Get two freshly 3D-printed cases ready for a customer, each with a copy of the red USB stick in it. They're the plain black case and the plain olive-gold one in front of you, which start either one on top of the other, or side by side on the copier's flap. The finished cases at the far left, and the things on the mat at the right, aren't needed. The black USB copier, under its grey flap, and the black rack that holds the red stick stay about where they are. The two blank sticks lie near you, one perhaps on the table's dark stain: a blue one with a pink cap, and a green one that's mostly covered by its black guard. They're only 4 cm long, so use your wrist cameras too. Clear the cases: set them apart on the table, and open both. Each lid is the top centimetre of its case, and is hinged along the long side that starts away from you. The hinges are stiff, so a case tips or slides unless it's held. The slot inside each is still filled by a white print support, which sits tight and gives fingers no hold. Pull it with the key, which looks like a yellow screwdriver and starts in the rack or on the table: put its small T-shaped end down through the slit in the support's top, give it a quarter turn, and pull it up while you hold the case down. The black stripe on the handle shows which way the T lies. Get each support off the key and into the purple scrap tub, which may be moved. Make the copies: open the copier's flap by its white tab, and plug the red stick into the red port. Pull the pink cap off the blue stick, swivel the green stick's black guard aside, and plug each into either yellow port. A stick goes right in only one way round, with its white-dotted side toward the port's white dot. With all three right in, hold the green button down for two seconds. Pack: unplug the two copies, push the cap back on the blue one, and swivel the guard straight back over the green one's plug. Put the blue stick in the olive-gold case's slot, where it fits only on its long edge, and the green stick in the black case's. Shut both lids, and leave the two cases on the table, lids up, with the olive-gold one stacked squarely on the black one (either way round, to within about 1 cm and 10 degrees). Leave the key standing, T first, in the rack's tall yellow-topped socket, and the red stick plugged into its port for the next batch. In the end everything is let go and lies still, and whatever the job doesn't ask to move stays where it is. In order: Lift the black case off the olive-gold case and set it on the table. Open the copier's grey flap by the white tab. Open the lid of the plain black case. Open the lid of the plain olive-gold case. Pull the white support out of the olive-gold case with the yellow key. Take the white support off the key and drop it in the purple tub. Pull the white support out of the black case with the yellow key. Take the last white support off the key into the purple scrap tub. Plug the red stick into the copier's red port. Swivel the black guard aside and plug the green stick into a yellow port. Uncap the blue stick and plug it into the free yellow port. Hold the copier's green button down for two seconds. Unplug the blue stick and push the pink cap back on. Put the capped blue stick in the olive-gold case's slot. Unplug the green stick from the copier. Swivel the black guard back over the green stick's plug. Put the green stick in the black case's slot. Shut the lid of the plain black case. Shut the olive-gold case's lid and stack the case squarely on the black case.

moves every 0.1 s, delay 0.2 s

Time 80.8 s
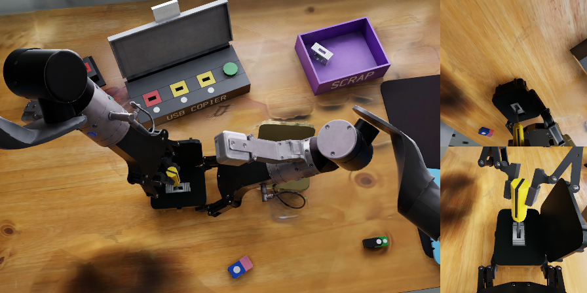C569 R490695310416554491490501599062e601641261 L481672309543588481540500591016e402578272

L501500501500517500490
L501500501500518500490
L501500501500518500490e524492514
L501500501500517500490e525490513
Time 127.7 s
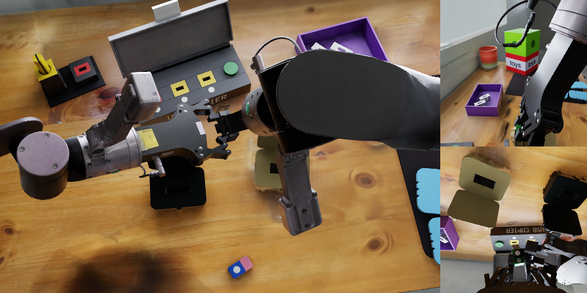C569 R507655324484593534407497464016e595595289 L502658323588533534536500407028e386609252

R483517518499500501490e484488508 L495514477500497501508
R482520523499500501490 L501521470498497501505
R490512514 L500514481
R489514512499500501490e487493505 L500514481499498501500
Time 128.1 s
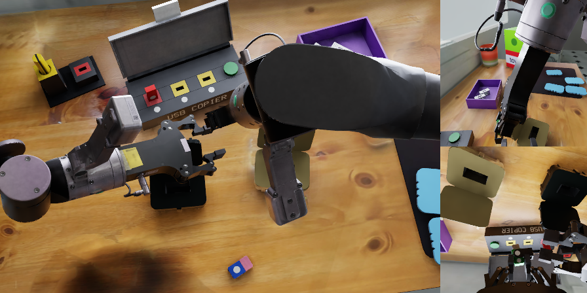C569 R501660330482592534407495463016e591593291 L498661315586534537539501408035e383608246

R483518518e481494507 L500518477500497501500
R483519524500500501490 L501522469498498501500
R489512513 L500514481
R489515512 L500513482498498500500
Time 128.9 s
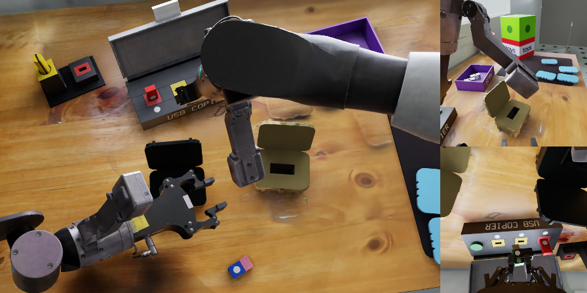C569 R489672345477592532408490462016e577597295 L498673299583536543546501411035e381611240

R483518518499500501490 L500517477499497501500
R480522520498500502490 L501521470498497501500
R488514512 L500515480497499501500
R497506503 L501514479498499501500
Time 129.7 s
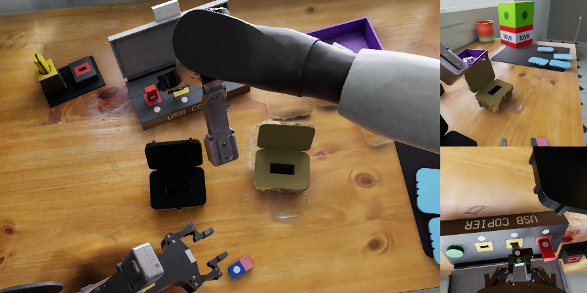C569 R482680353476592531408488463016e566601297 L498685282578539549552501415035e381616235

L501510485500499500500
L500512485499498501500
L500510487
L500508490
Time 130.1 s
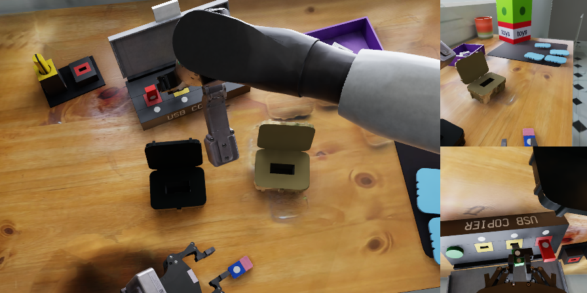C569 R482680352476592530408488463016e566601297 L499688277577539550554501416035e382618234

L500507492
L500507492499499501500
L500507492
L501506492
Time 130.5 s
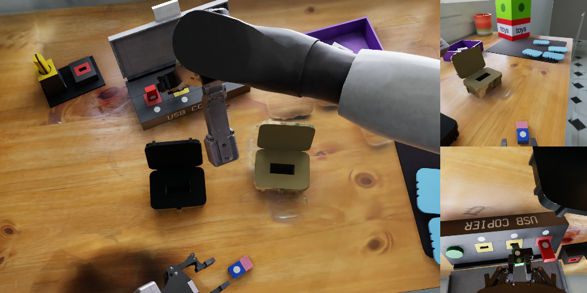C569 R482680352476592530408488463016e566601297 L499690274577540550555500416035e382619234

L500506493
L500504496e500504495
L500503498
L499502499
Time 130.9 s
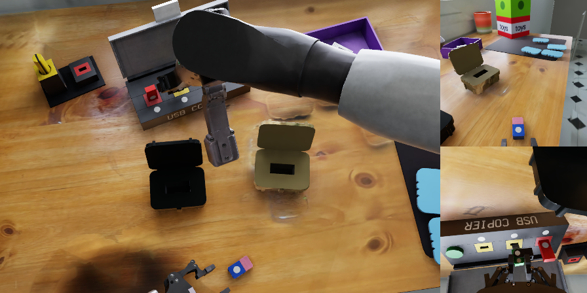C569 R482680352476592530408488463016e566601297 L499691272577540550555500416035e383620233

L499502499
L499502499
L499502499
L500502499
L500502499
L499502499
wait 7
R501500499499499501490
R502500499
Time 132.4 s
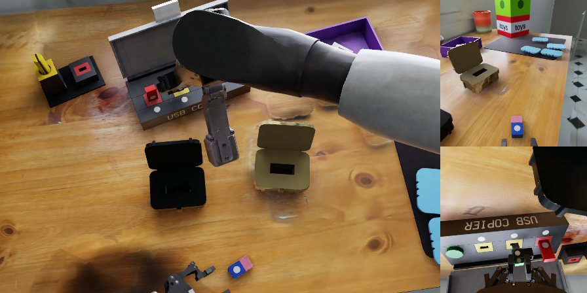C569 R482680352476592530408488463016e566601297 L499692271576541550555500416035e382621232

R503501500
R501503500
R500504501
R500503502
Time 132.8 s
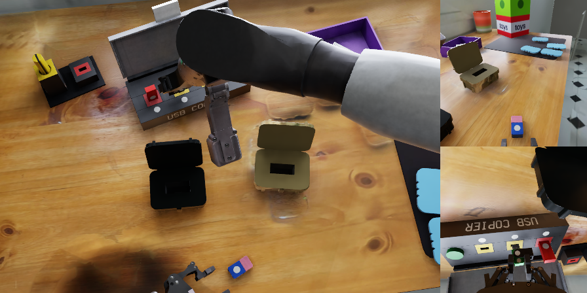C569 R482681352474592529409487462016e567602297 L499692271576541550555500416035e382621232

R499503502
R499503502
R499504502
R500505502
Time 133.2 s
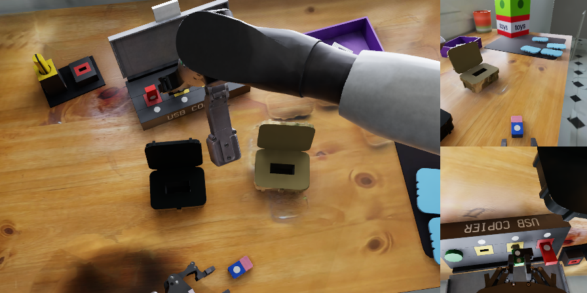C569 R482682353474592530409487462016e566602296 L499692271576541550555500416035e382621232

R501507501
R501509500
R500508500
R500509500
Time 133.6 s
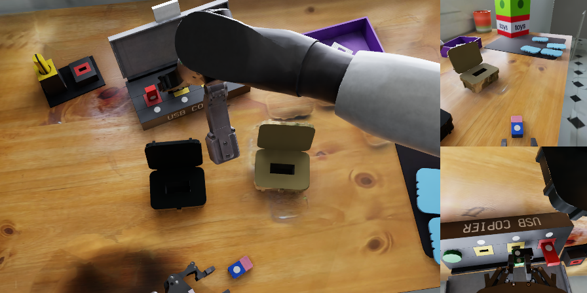C569 R482683354474592530409487462016e565603296 L499692271576541550555500416035e382621232

R501507498
R500504498
R501504498
R501504498
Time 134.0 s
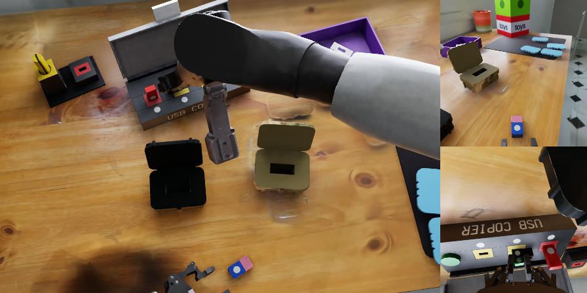C569 R482685355474592530409487462016e564604296 L499692271576541550555500416035e382621232

R500504498
R500504498
R500500500
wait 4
L506503504
L511506507
L509504507
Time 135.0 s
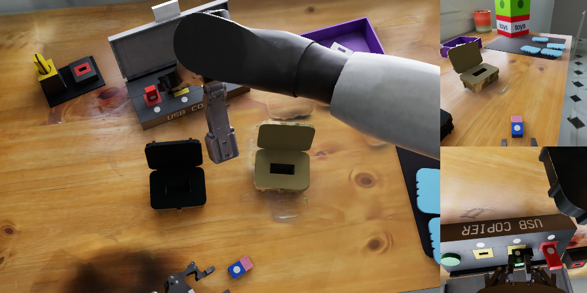C569 R482685355474592530409487462016e564604296 L499693272576541550555500416035e383621233

L507503507
L507503507
L508502507
L507501506
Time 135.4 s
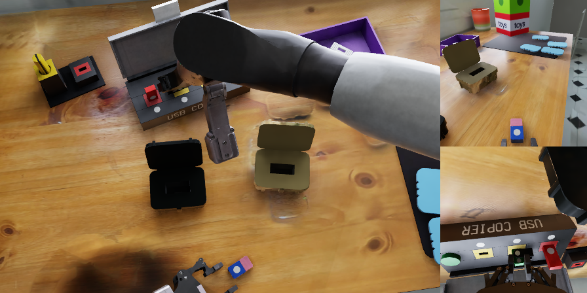C569 R482685355474592530409487462016e564604296 L503695274576541549554500416035e385625235

L506501506
L505501506
L505501506
L504501505
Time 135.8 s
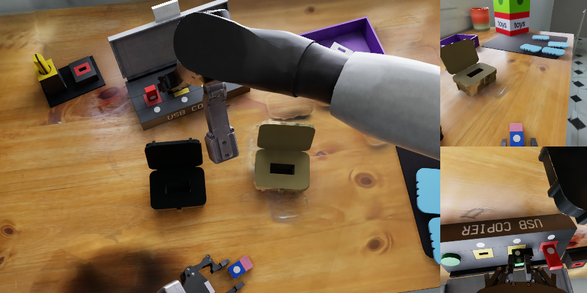C569 R482685355474592530408487462016e564604296 L505696275577541549554500416035e387627237

L502501503500499500465
L500501503500499500465
L500501501500500500478
L500501501500500500481
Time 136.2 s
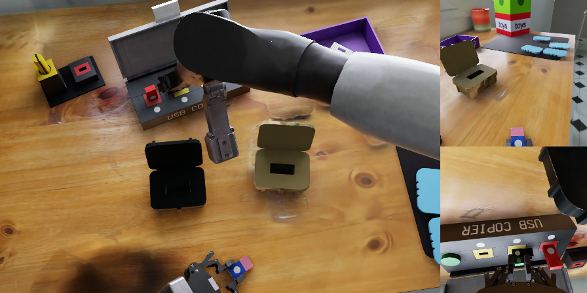C569 R482685355474592530408487462016e564604296 L506696276576541550555500416021e387628238

L500501501500500500481
L500501501500500500481
R500500500501500500514
R500500500501500500514
R500500500500500500511
R500499502
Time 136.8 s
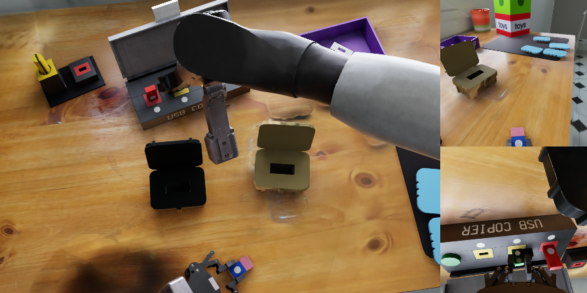C569 R481685354475592530409487462026e564603296 L506696276577540550555500416021e388628238

R502485500
R502472497
R505473497495504504500
R508484495489509507500
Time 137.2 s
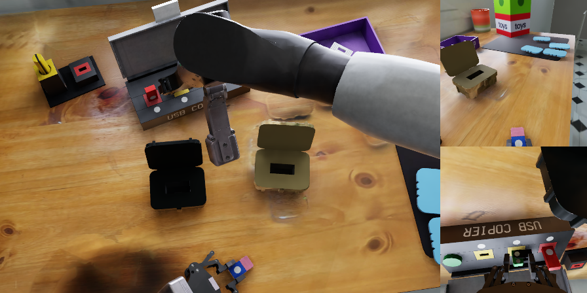C569 R482681353475592529408487462028e566602296 L506696276577540550555500416021e388628238

R511490496488511508500
R511491495487511508500
R511492494487511507500
R511491495487511507500
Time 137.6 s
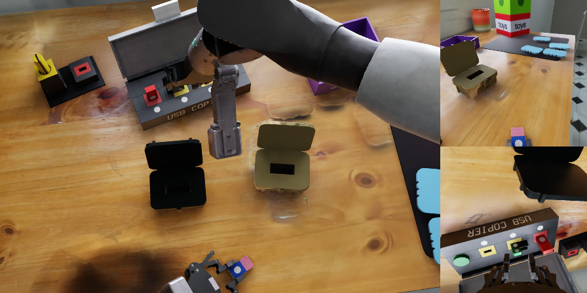C569 R485676349468594515406471479028e571601296 L506696276577540550555500416021e388628238

R511491495487512508500
R511492496487512508500e516509496
R511493495487511508500e515509495 L500493501
R510492494487511508500 L500486501
